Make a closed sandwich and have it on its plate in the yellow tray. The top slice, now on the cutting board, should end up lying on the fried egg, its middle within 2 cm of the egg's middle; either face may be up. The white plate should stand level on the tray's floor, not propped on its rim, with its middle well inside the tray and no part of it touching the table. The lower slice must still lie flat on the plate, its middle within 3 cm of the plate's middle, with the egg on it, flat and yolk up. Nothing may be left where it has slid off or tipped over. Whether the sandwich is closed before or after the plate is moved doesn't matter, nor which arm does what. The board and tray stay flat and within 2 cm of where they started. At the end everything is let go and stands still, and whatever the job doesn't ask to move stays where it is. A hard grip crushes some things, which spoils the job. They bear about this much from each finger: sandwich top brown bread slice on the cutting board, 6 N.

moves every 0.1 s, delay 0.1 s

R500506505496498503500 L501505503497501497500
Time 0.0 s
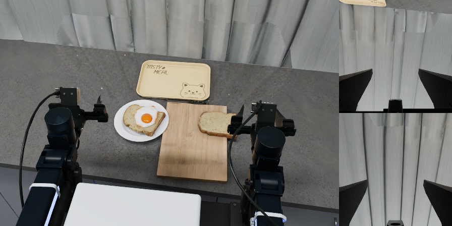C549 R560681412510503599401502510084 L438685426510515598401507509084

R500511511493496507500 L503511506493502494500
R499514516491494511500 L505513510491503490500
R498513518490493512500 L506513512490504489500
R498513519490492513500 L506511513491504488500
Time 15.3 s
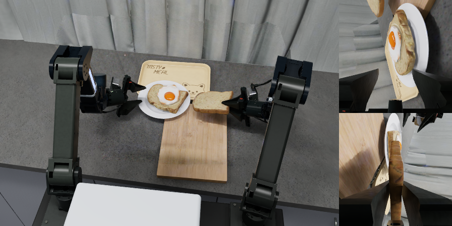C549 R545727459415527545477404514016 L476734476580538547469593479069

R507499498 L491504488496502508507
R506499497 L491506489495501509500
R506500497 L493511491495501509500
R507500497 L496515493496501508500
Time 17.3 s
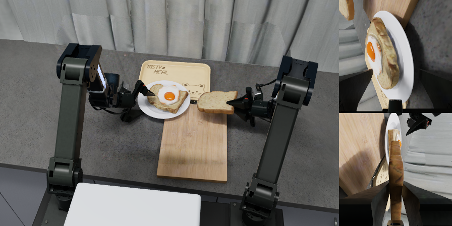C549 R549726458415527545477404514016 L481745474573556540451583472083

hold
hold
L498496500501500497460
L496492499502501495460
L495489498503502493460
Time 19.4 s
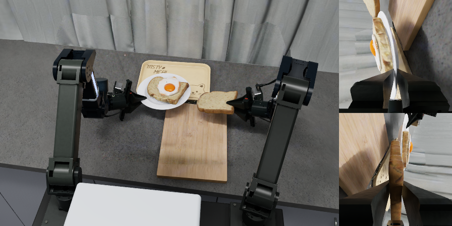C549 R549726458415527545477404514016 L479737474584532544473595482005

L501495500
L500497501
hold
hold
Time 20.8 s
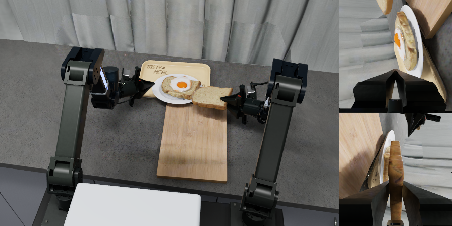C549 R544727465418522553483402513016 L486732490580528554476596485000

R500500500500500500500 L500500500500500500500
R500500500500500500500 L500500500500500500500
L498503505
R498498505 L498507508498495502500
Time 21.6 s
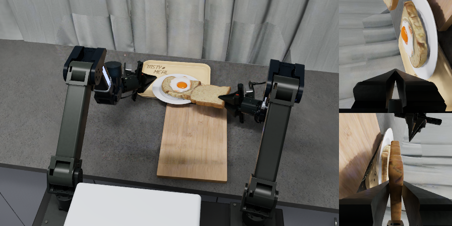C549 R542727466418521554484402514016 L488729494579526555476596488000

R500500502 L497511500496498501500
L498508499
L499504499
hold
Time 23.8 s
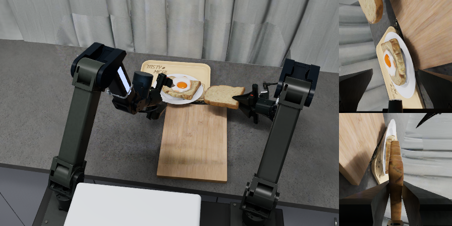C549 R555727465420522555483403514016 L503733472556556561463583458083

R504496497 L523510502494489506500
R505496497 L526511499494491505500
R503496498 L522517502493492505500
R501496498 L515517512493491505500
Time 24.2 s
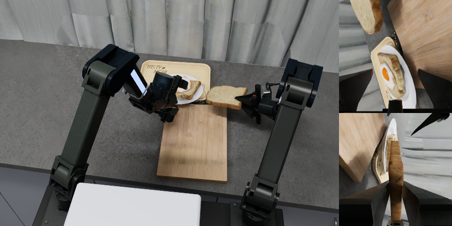C549 R557727464420522555483403514016 L513736472546563562463577449083

R500496499 L513516513494491504500
R500496499 L508511506496494503500
R501496499 L501507507498497502500
R501496499 L498502511
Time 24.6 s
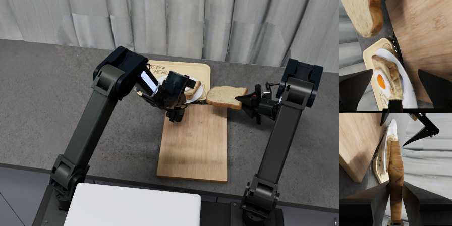C549 R557726464419522555483403514016 L518741476538569562464573441083

R500497499 L498501509
L499501507
L501501506
L500501508
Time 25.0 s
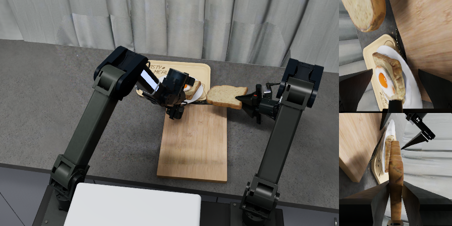C549 R557726464419521554483402514016 L517741480537569562465573441083

L499501505
L500502504
L501501505
L500500507
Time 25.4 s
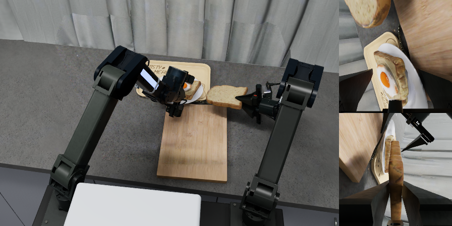C549 R557726464419521554484402513016 L517741482537569562465572441083

L500500506
L500499504
L501499502
L501499501
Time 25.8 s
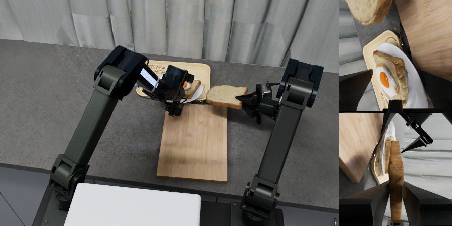C549 R557726464419521554483402513016 L517741483537569562465572440083

L501499501
L501499501
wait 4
L500499504
L500499507
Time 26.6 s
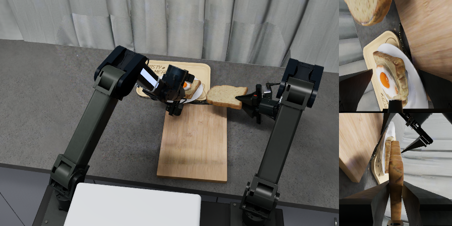C549 R557726464419521554484402513016 L517741484537569562464572441083

L499499506
L499500505
L499501505
L499501507
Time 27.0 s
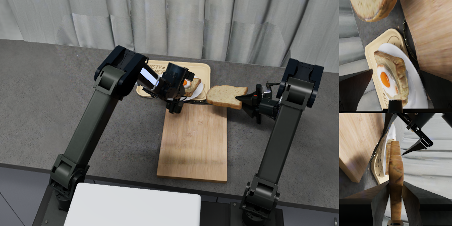C549 R557726464419521554484402513016 L517741487537569562464572441083

L499501504
hold
hold
hold
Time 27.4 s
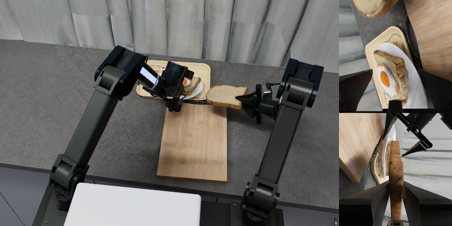C549 R557726464419521554484402513016 L516741488537569562464572441083

L500501503
L500500507
L499501513
L497501516
L497502510
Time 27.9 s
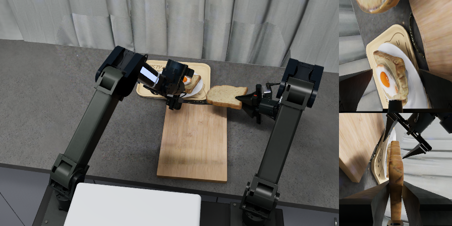C549 R557726464419521554484402513016 L517741491538569562464572441083

L498502508
L500503508
L499502509
L498502507
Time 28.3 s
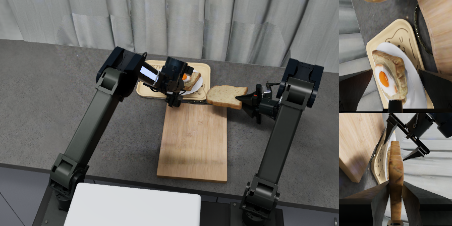C549 R557726464419521554484402513016 L516742495538569562464572441083

L499501506
L500501506
L499502507
L498502507
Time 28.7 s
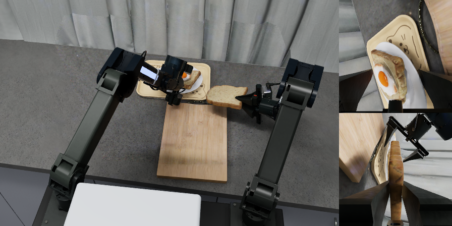C549 R557726464419521554484402513016 L516742498537569562464572441083

L499502505
L500501502
hold
hold
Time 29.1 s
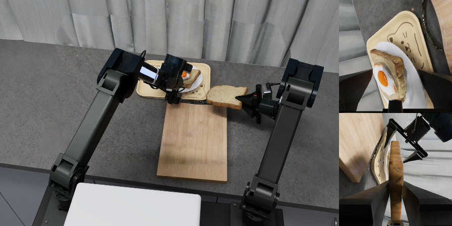C549 R557726464419521554484402513016 L516743499537569562464572441083

hold
L500501497
L500501495
L501501491
L502497490
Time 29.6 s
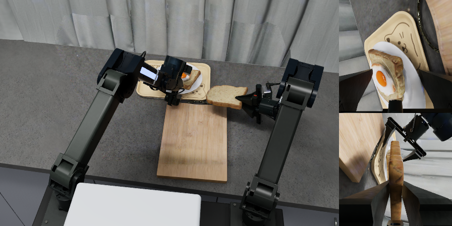C549 R557726464419521554484402513016 L515744498537570561464572440083

L502496489
L502497488
L502497486
L501497485
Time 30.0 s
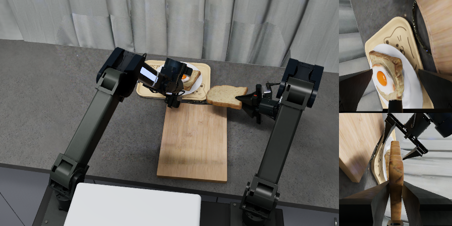C549 R557726464419521554484402513016 L516743494538569562464572441083

L497492483
L494486481
L484476480
L474471479
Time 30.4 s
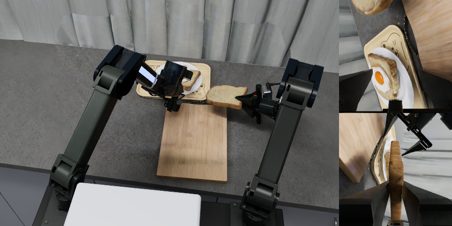C549 R557726464419521554484402513016 L515740487538570561463571441083

L468474483
L467480487
L473486490
L474487491
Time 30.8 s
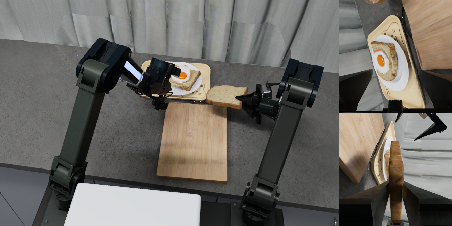C549 R557726464419521554484402513016 L503731481537569562465572440083

L471485490
L473486492
L472486492
L473488490
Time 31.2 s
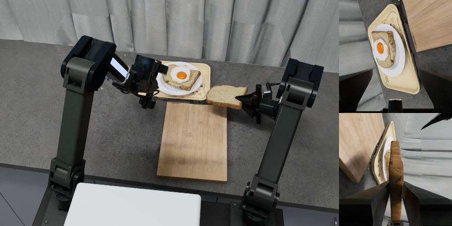C549 R557726464419521554484402513016 L492726478537569562465572440083

L474488492
L485493495
L488495494
L488495492
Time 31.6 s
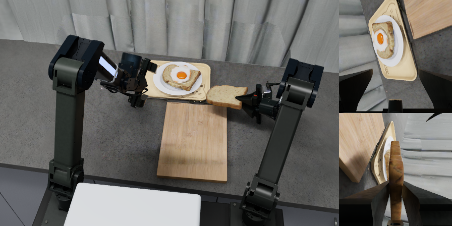C549 R557726464419521554484402513016 L484722476537569562465573441083

L486493494
L489494495
L491496495
L493497495
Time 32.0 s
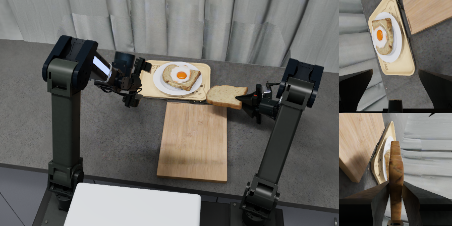C549 R557726464419521554484402513016 L479720475537569563465573441083

L493497495
L493497495
L492497495
L495498496
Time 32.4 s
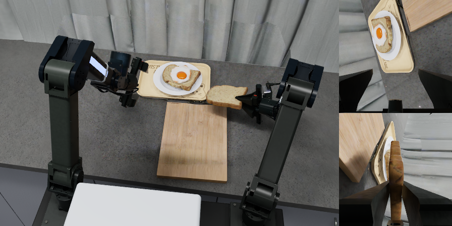C549 R557726464419521554484402513016 L477719475537569562465573441083

L498499497
L500499497
L500499497
L499499497
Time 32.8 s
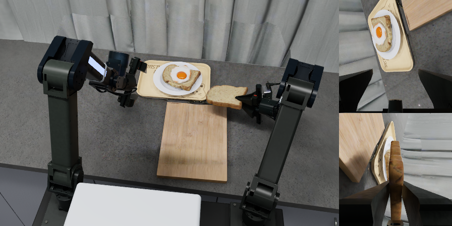C549 R557726464419521554484402513016 L476719474537569562465573441083

L500499498
hold
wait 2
R495500507
R490500513
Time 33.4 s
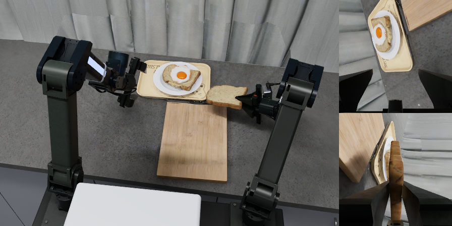C549 R557725464419521554484402513016 L476718474537569562465572441083

R482501522500501500500
R478504528499503500500
R484504523499503500500
R485503524500503500500
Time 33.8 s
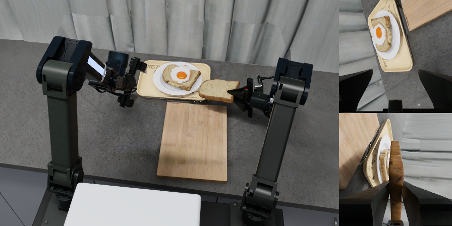C549 R549725471418520554484402512016 L476718474537569562465572441083

R484504527499504500500
R479504529499504500500
R478504529500503501500
R479504531500504501500
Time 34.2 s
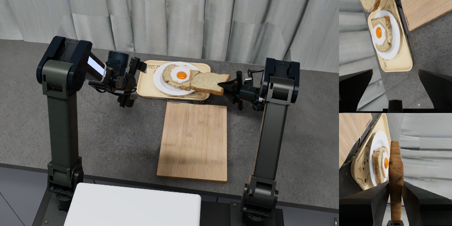C549 R542725481419519556485402511016 L476718474537569562465572441083

R480505529499504500500
R479504529499504500500
R480505530499504500500
R480507529499504500500
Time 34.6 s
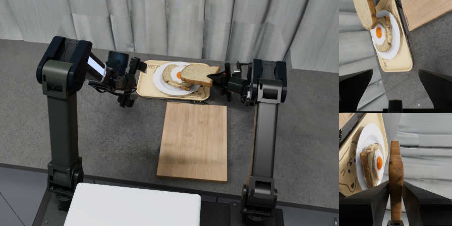C549 R533724492420518557486402511016 L476718474537569562465572441083

R480508529498504500500
R481509527497504500500
R483510524497503499500
R489509518498503499500
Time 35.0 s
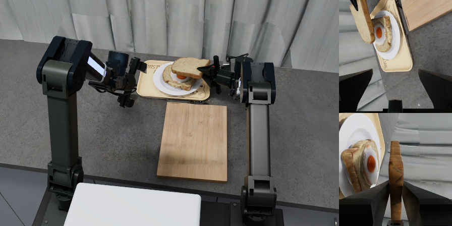C549 R524725502421518559486402511016 L476718474537569562465572441083

R493513513496503497500
R496517511496503496500
R496518510496502496500
R496517508496502496500
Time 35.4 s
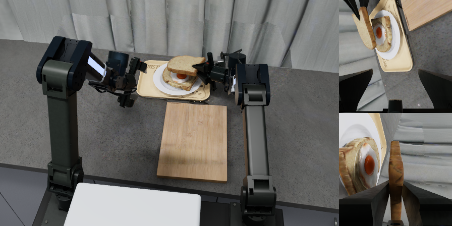C549 R520727507422521559483402513016 L476718474537569562465572441083

R498515506497502496500
R498513506498502496500
R498513506497502496500
R498514505497502497500
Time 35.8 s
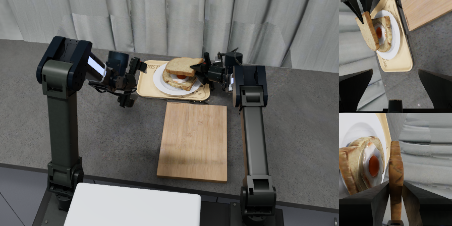C549 R519730509423526558480403516016 L476718474537569562465572441083

R498513505498502497500
R500512503498502498500
R502509502
R502507502
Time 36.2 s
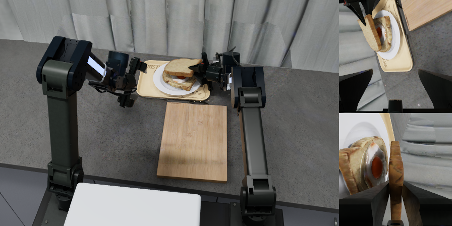C549 R517732510424528558478404518016 L476718474537569562465572441083

R502507502
R502507502
R502508501
R502506501
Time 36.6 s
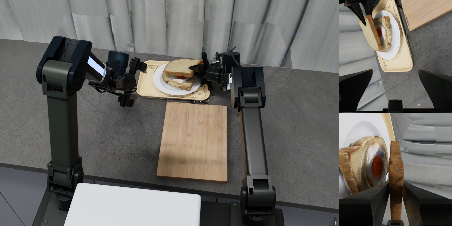C549 R518732511424529558478404519016 L476718474537569562465572441083

R501503501
hold
hold
hold
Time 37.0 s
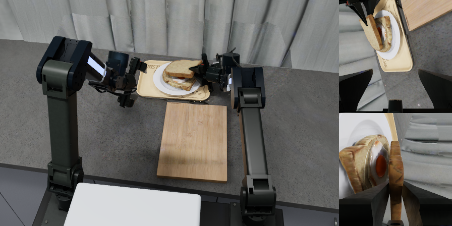C549 R518733511425530559478405519016 L476718474537569562465572441083

hold
R500500500500500499540
R500500500499500498540
R499501500498500497533
R499500501498500497514
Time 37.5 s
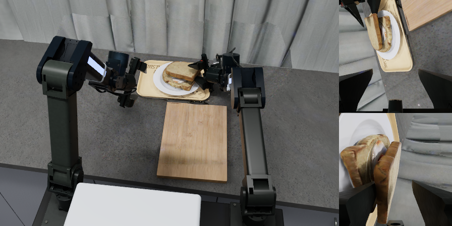C549 R518734511425531559476405520054 L476718474537569562465572441083

R499499501499500498505
R499498501499500498500
R503497498
R506497495
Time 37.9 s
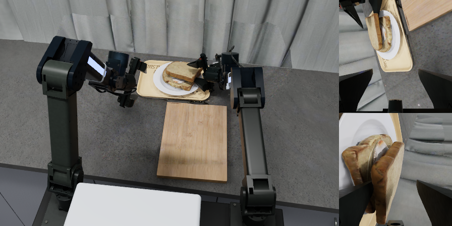C549 R518735511426534558474406522063 L476718474537569562465572441083

R512493491
R518490489
R523481487
R524475484
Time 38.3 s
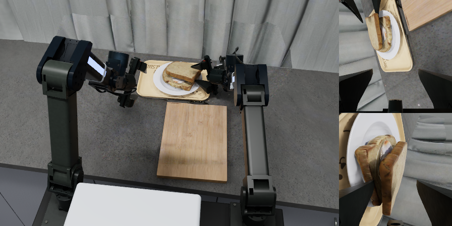C549 R523734507427536558473407524063 L476718474537569562465572441083

R525464483
R525456482
R521455484
R517457486
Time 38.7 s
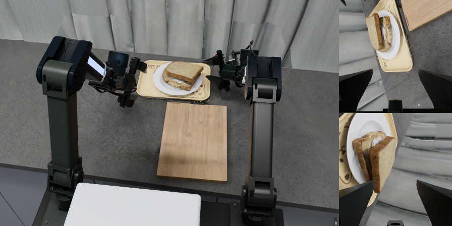C549 R532721501427535559473406522063 L476718474537569562465572441083

R508476490
R502491495
R499500497
R499499497
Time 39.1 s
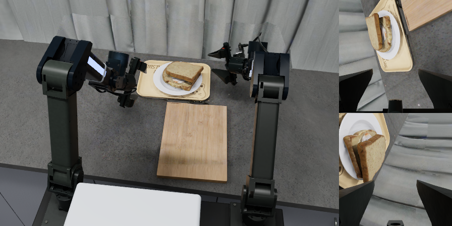C549 R536713498427535559473406522063 L476718474537569562465572441083

R499499498
R499499498
R499498499
R500498499
